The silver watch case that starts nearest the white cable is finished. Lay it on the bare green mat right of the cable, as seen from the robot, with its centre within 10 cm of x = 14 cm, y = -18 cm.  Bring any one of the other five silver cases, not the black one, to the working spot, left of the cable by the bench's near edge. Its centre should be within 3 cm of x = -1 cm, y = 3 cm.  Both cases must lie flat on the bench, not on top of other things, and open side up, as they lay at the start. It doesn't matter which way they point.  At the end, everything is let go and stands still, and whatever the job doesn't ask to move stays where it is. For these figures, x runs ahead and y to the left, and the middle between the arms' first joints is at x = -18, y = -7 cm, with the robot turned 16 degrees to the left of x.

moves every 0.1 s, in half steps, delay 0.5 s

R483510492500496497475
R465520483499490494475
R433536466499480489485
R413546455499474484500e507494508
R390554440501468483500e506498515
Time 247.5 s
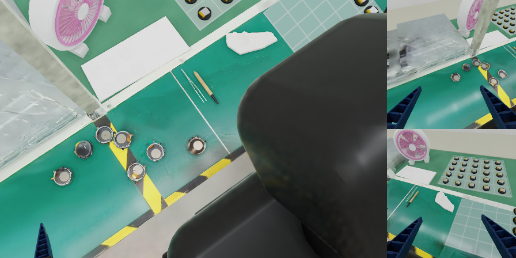C578 R578677353430559540553505585101e627646261 L413675240484558580598499521101e483652165

R385564426499466479500
R380564419498464480500
R379558418499462482500
R382556413499462482500
R382554411499462482500e466538570
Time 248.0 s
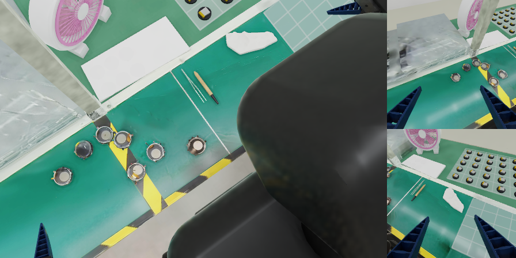C578 R562687345432567529539499592077e626648264 L413675240484558580598499521101e483652165

R386552406499462482500e455540577
R389552401500460480500
R393550396500462480500
R393548394499462482500e400546567
R405542398498466483500e403532566
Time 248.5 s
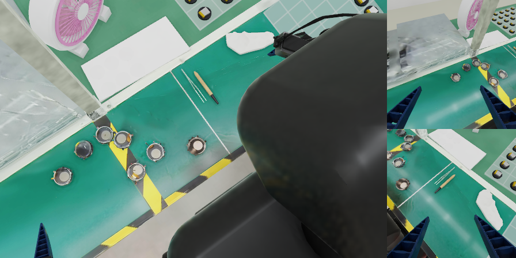C578 R534704325441580509510496599077e619655273 L413675240484558580598499521101e483652165

R420538410501468483500
R440526431500476487500
R455516450499484492500e440506535
R478508476501492496500e474498533
R492502494
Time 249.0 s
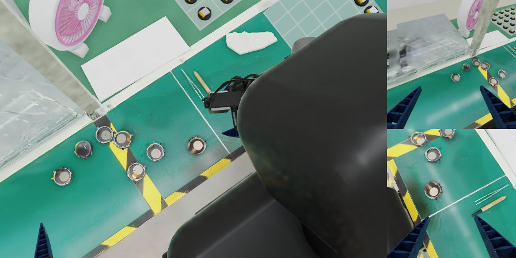C578 R510717300457590492478498598077e602665288 L413675240484558580598499521101e483652165

hold
hold
hold
R496522505
R491540505
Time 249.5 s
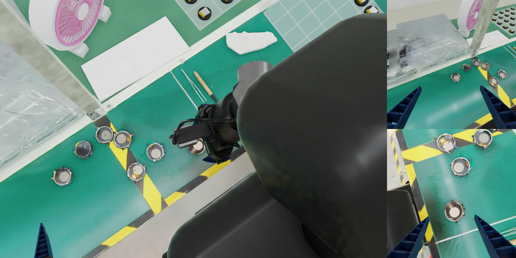C578 R500721289465593487466500594077e588668295 L413675240484558580598499521101e483652165

R495554504e501494518
R496556499e502494520
R500546503
R502530501
R500518500
R500512497
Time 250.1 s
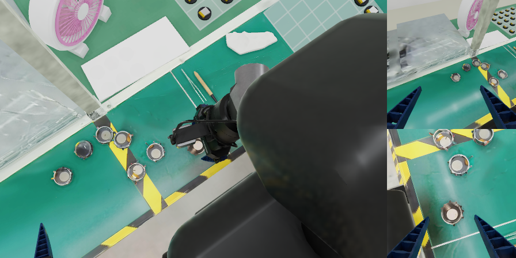C578 R499728290464593488467500594077e588668296 L413675240484558580598499521101e483652165

R501506496e502496514
R501502496e502496514
hold
hold
hold
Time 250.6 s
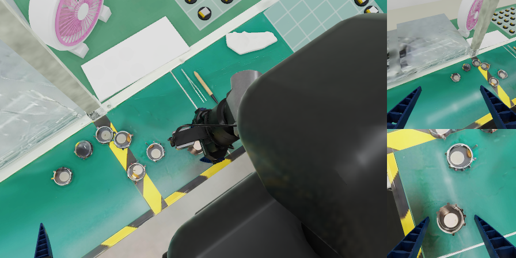C578 R499735291465593488466499594077e588667298 L413675240484558580598499521101e483652165

R498500499499500502460
R498500499499500502460
R500502500500500500460
R502502501500500500476
R502502501500500500477
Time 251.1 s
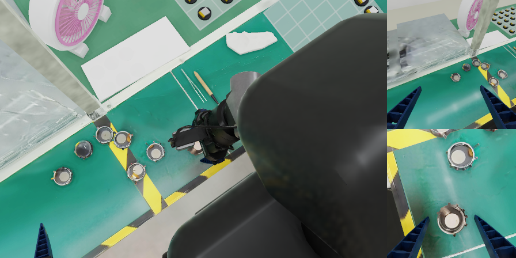C578 R499735290465593488466500594077e588667299 L413675240484558580598499521101e483652165

R500502500500500500477
R502482501 L513510510497504500474
R502464501 L524520518493506499474
R519450530500502500490 L547536534487512500485e504478478
R540446559499506502490e544468554 L561548545483518502500e501472473
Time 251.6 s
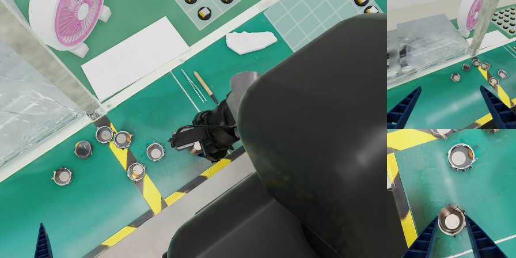C578 R499735290464593487466500594045e588667299 L413675240484558580598499521101e483652165

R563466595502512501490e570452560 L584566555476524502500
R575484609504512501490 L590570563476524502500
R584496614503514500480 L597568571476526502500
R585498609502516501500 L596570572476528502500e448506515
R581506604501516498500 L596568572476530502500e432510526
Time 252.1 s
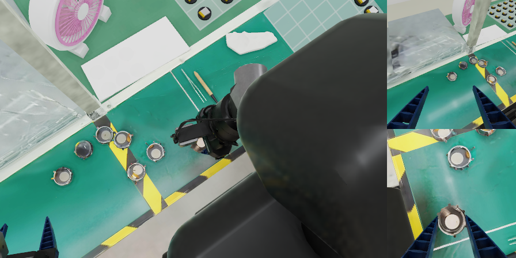C578 R504728295465593487468502595045e593664303 L421682246489564576599502513076e482651164

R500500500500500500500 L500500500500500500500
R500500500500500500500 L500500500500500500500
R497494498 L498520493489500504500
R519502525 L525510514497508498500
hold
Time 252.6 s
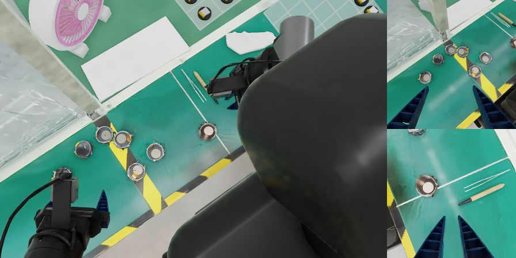C578 R523726321463593492480500598021e609653312 L443701262502580559600504492076e477651165

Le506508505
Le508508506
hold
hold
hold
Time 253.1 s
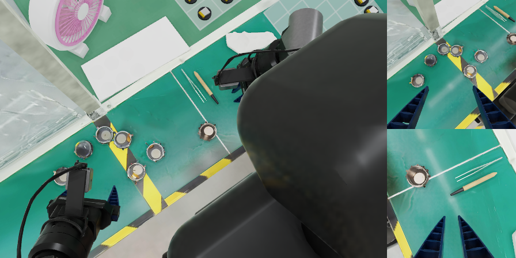C578 R523727322463593492480500598021e611651312 L443701262502580560600503491076e474651166

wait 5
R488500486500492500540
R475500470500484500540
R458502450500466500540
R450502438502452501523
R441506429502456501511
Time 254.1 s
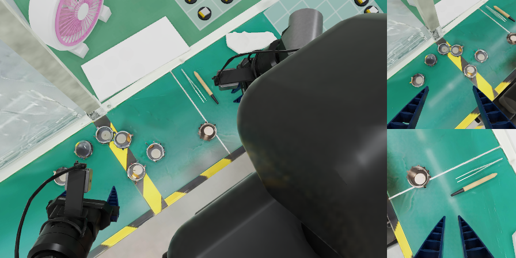C578 R523726321463593492479500598021e610651313 L443701262502580559600503491076e474652166

R438510426500462500500
R451522442500478500500
R465530463500494500500
R485530481e480506500
R492526491e489498507
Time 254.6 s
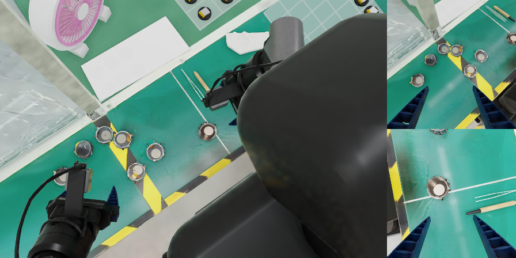C578 R514727309467593482453500588075e602654314 L443701262502580559600503491076e474652166

R499520502
R502514501
R499506502
hold
hold
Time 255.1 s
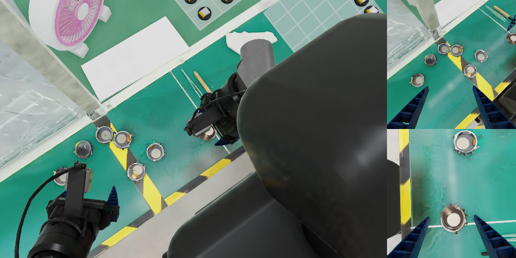C578 R506733299468592478445500583075e593659314 L443701262502580559600503491076e474652166

hold
R498504503502498501460
R496504505502500501460
R499502504501500498460
R500502500501500498476
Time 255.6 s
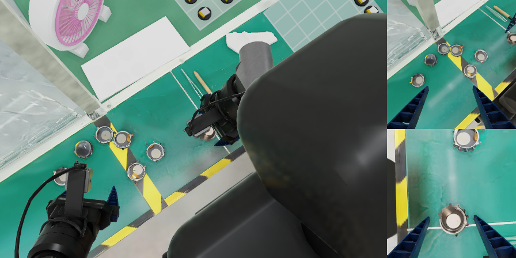C578 R506735299468592479445500583075e592659314 L443701262502580559600503491076e474652166

R500502500500500500477
R500502500500500500477
hold
hold
hold
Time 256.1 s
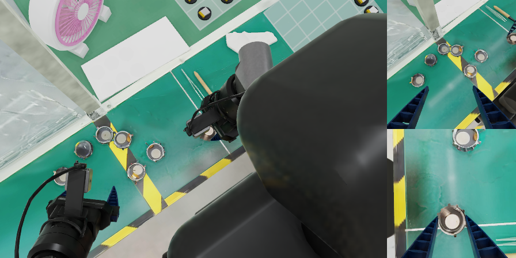C578 R506735300468593479444500583045e592659314 L443701262502580559600503491076e474652166

R503482500 L508506506499502502500
R504462501 L514512511496504502500
R521448534499510502490 L530518521494506501500
R542446566500522503490 L535524527493510499500e463500512
R570470595503536500490 L549532535490514500500e451502520
R581488604502544501490 L550538537486516502500
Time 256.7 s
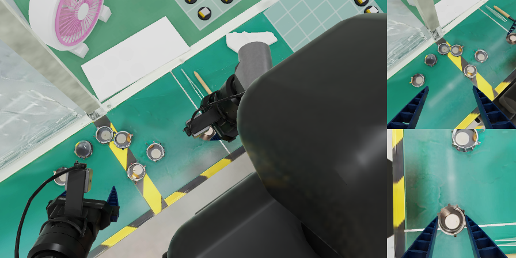C578 R506735299469593479444500583045e594657315 L443702262502581559600504491076e473652167

R584506604500542500490 L562542544486518499500
R580512595501538498490 L563546549486518499500
R559528571501526498490 L562544548487516500500e455520564
R538540545500514500490 L557540544489516501500e452512562
R518536519 L545534533488516503500
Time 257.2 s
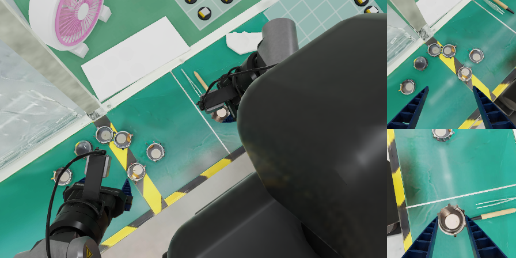C578 R518726316464592487465500594044e604651317 L452709268506586551598504483076e467655173

R505528506 L542530528490512500500
R497518498 L532520525494508501500e471502541
R498514499 L523518516494506501500e463492532
R499506502 L509510507496506502500
R499504502 L503504502
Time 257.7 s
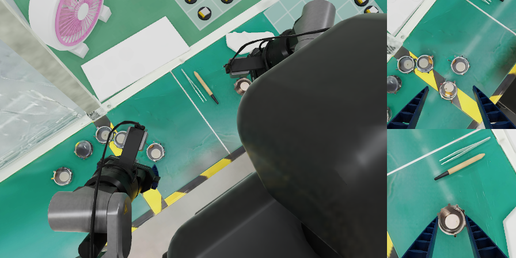C578 R531733331463593494483500599044e615646315 L465720278511591539595501470076e459660187

hold
hold
hold
hold
hold
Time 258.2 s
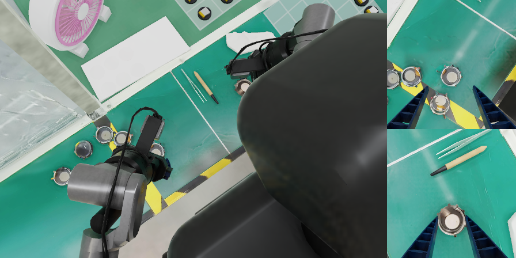C578 R531735331463593494483500599044e614647314 L470723282513593535594501465076e455662195

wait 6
R499502502500500500521 L504510508
R499502502500500500521 L506520515
R499498502500500500516 L508532522e492500517
R497494500 L508540522e489500517
R499476502 L503536510
R500458503 L502528504
R515434507 L504520505
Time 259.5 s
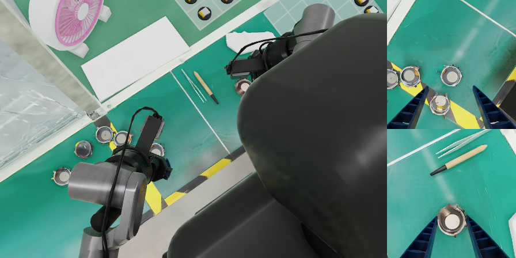C578 R531736331463593493483500599062e614647314 L471725283513593534594500465076e454662196

R528420507 L503516502
R535434510 L503510502e492496501
R537452508 L503508502e489494501
R524476506 L499504502
R508490503
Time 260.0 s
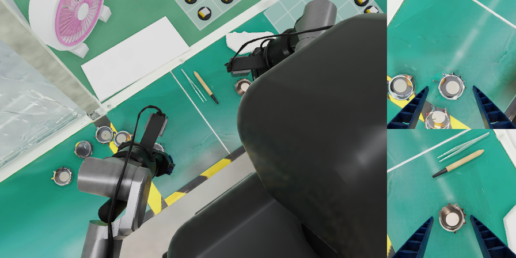C578 R532728331463592493483501599063e616643315 L471734285512593534594500465076e454662199

hold
hold
hold
hold
hold
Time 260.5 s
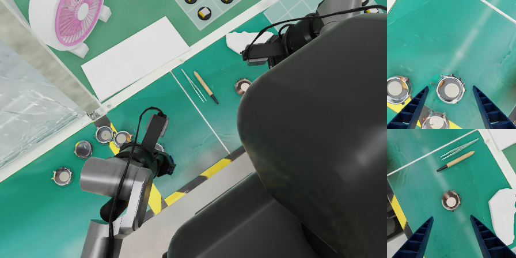C578 R538718332463593493483500599063e623634317 L472735286513593535594500465076e453662199

L500500500500500500460
L500500500500500500460
L500500500500500500460
L500500500500500500476
L500500500500500500476
L500500500500500500476
L502482501
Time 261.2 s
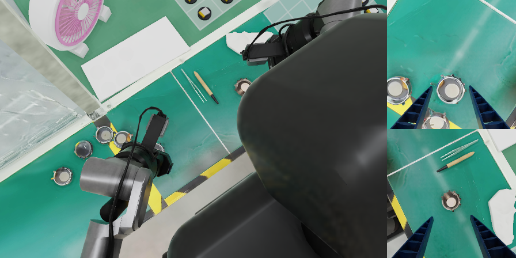C578 R538718332463593493483500599063e623634317 L472735286513593535594500465044e453662199

L502464501
L535450491503510500490
L567448479503518500490
L596476468500524500490e500498497
L604502464500528500490e506504502
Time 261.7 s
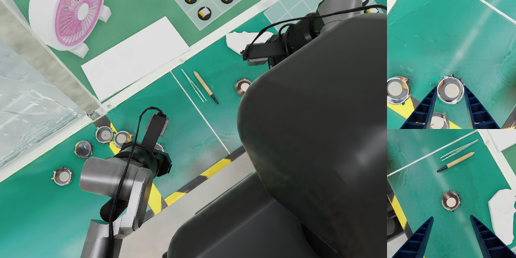C578 R538718332463593493483500599063e623634317 L472734285513593534594500465044e453662199

L578526472500522500490
L549538485501512498490
L522538494
L511530496
L503518500
